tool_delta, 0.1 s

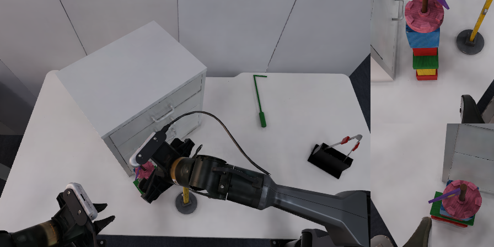R -76 583 200, -51 79 34, 58 2 82, 91. L -197 624 94, 52 74 42, 63 1 -78, 29. Camera 892, -1 88 48, 100 1 0

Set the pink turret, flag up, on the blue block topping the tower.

R487503489508502490501 L500500500500500500501
